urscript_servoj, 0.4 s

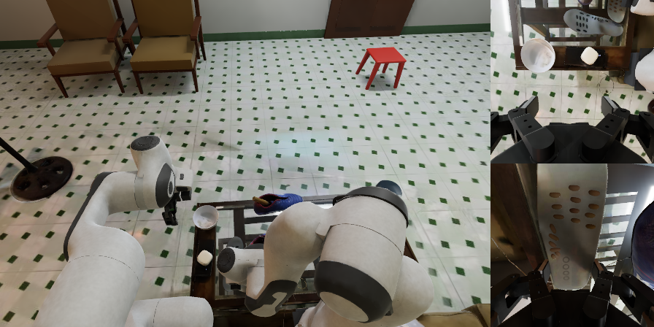R joints 48 -4 7 -170 -28 144 -50, 162 -70 38, 5 -42 -90, 100 -6 8, 56. L joints 1 -40 0 -153 0 113 46, 332 237 304, 0 0 -100, -100 0 0, 85. Camera -118 11 1061, 65 -2 -76, -6 -100 -2
servoj([0.8325, -0.0626, 0.1253, -2.9692, -0.4936, 2.5100, -0.8689]) # right
rq_move(88) # right
servoj([0.0136, -0.6990, 0.0065, -2.6702, 0.0039, 1.9667, 0.8027]) # left
rq_move(0) # left

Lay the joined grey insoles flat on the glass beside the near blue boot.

servoj([0.8255, -0.0668, 0.1298, -2.9700, -0.4932, 2.5080, -0.8725]) # right
rq_move(34) # right
